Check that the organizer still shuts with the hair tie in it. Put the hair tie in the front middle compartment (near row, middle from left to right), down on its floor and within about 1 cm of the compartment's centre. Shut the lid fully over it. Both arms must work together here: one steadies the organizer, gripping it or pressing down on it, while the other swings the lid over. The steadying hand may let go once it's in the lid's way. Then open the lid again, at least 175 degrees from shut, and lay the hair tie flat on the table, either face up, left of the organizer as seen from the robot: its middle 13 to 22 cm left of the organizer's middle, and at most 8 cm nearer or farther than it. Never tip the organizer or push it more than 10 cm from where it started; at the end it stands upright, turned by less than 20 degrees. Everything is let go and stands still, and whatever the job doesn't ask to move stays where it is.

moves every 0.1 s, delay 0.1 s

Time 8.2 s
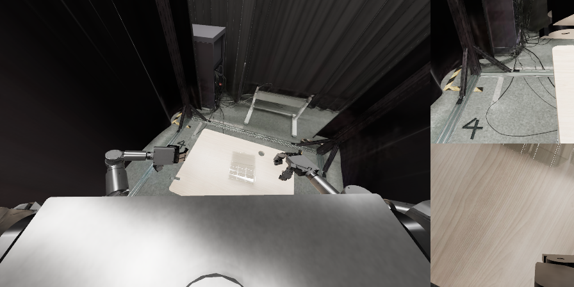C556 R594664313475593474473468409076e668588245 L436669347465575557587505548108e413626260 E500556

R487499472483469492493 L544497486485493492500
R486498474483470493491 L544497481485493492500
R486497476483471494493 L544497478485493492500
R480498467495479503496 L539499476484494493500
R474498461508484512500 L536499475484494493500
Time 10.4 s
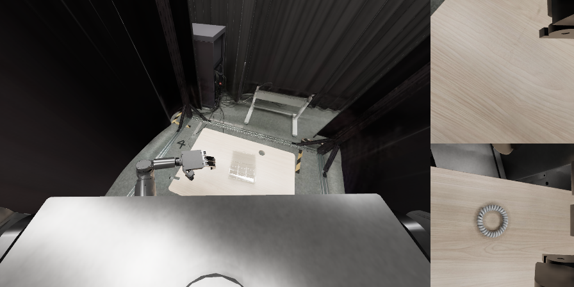C555 R564669255477596486566505425039e638603193 L478667319485598491575517564108e443617246 E500556

R500517500e500517500 L500517500e500518500
R500511500e500511500 L500511500e500512500
R500505500e500506500 L500506500e500505500
R500503500e500503499 L500503500e501503500
R500503500e500504499 L500502500e501504500
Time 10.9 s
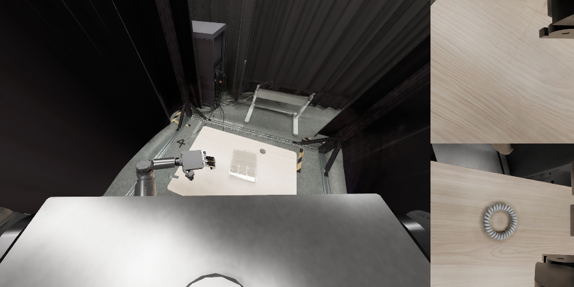C556 R562667252477596486567505426039e636601190 L476665316485598491574517565108e441615242 E500556

R500503500e501504499 L500502500e501504500
R500502500e501504499 L500503500e502505500
R500502500e501504498 L500503500e502506500
R500504500e501504499 L500503500e501505500
R500503500e501503500 L500502500e501503500
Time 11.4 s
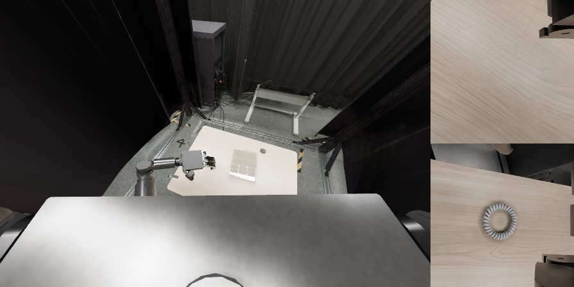C555 R559668261477596486567505426039e633602199 L473666325485598491574517565108e438616251 E500556

R500503499e500503499 L500503500e501504500
R500503500e501504499 L500503500e501505500
R500503500e501504499 L500503500e502505500
R500502500e501505498 L500502501e502506500
R500503500e501504499 L500503500e501505500
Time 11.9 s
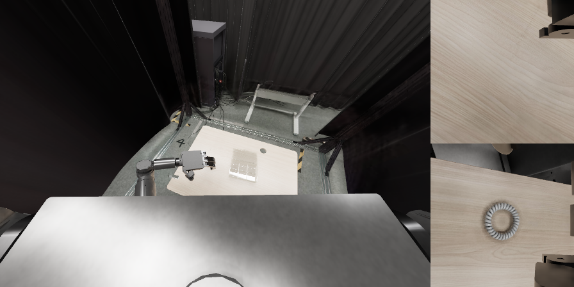C555 R559668261477596486567505426039e633602199 L473667325485598491574517565108e438616251 E500556

R500503500e501503500 L500503500e501503500
R500503500e500504499 L500503500e501504500
R500503500e500504499 L500502500e501505500
R500503500e502505499 L500503500e502506500
R500502500e502505498 L500503500e502506500
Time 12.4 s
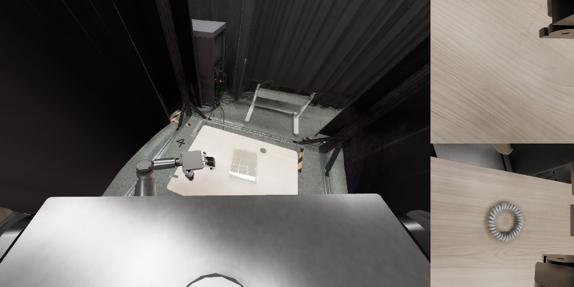C556 R562670254477596487566505425039e636605192 L476669318485598491575517564108e441618245 E500556

R500502500e500503499 L500503500e501503500
Re500501500 Le500501500
Re500501500 Le500501500
Re500501500 Le500501500
Re500501500 Le500500500
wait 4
R497506501
R495511502
R490521505500500500508
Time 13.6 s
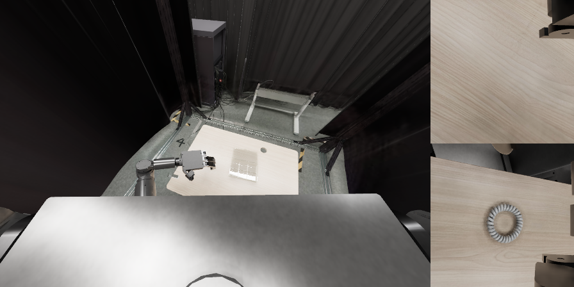C556 R561671254477596486567505426039e634606194 L476668318485598491575517564108e441618245 E500556

R485529507501500500508
R484531507500500500509
R485530507500500500506
R489522506500500500505
R492514503
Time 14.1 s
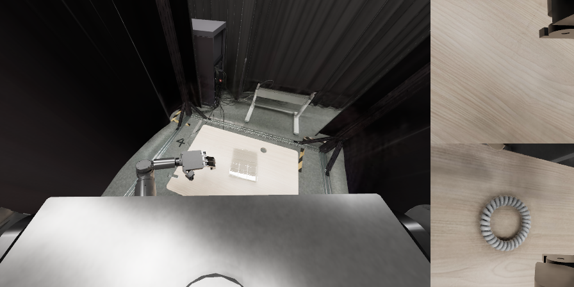C556 R554687258478597486566505425051e629615200 L476668318485598491575517564108e441618245 E500556

R496507502
R499502501
hold
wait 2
R503503506
R505506511
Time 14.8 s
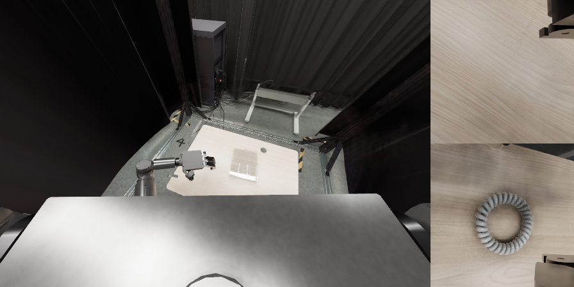C556 R553689259478596486567505425052e627617203 L476668318485598491575517564108e441618245 E500556

R507510518
R510513522
R506513515
R502513507
R501511502
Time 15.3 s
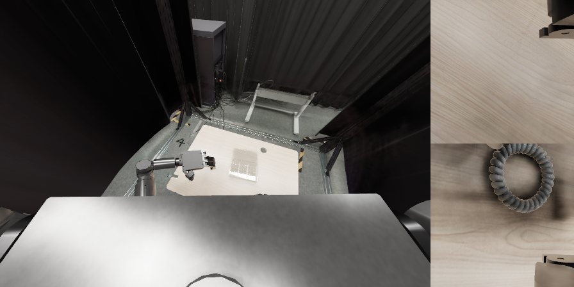C556 R557695266478597486567505426052e626621211 L476668318485598491575517564108e441618245 E500556

R500510499
R500507500501501500495
R500504501501501500495
R500503500500500500495
R500503500500500500495
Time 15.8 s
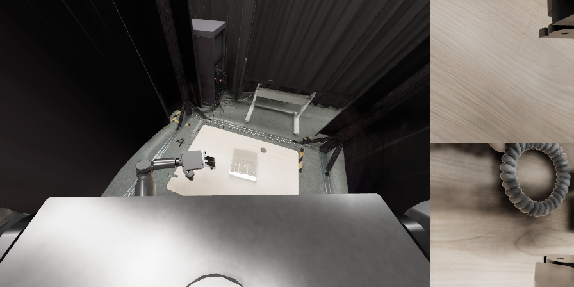C556 R556698266477596487566506425045e625622213 L476668318485598491575517564108e441618245 E500556

R500504500500500500495
R500504500500500500495
R501503500500500500495
R501502501500500499495
R501502501500500499495
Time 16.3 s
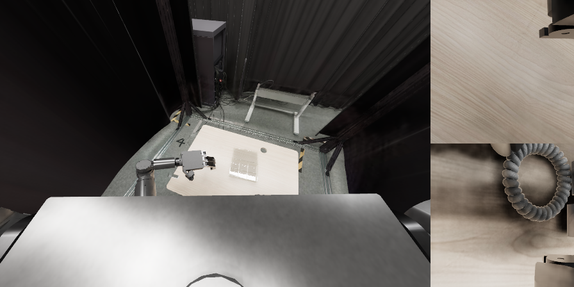C556 R556698267476596487566506425037e624623214 L476668318485598491575517564108e441618245 E500556

R501502501500500500495
R501502500500500500495
R501502500501500499507
hold
R501502501
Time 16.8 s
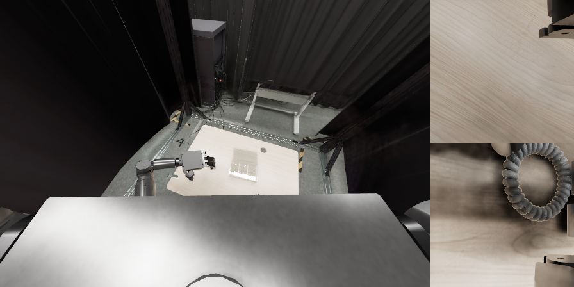C556 R556698267475596487566507425037e624623215 L476668318485598491575517564108e441618245 E500556

R501502501
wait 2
R501502500
R501502500
R501501501
R501501501
R501502500
R501502500
R501502501
R501494501
R501487500
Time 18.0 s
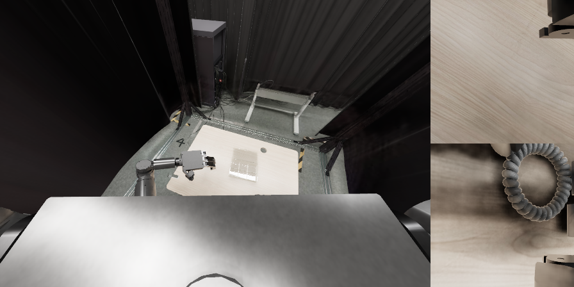C556 R556698267477596488566506425037e625622213 L476668318485598491575517564108e441618245 E500556

R501473500
R500462501
R498466511499500499500
R495472521499499498500
R493482534499499497500
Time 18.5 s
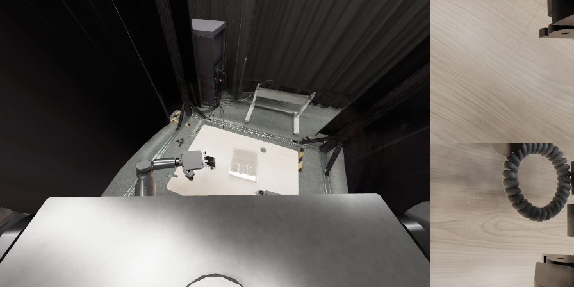C556 R555681271478596485566504425037e631619211 L476668318485598491575517564108e441618245 E500556

R492492542499498496500
R491495547499498496500
R490495547499499496500
R490495548499499496500
R490495548499498497500
